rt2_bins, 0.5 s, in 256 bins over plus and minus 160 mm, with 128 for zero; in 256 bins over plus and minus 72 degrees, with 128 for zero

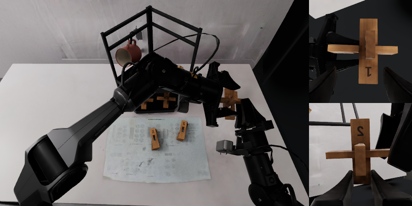R 286 -236 311, 94 16 30, -31 4 95, 24. L 277 -195 345, 3 -89 -46, 94 -12 31, 66. Camera 10 2 715, 57 2 -82, 2 -100 -1

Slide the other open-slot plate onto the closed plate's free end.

0 128 128 128 128 128 128 225 126 128 128 128 128 128 69
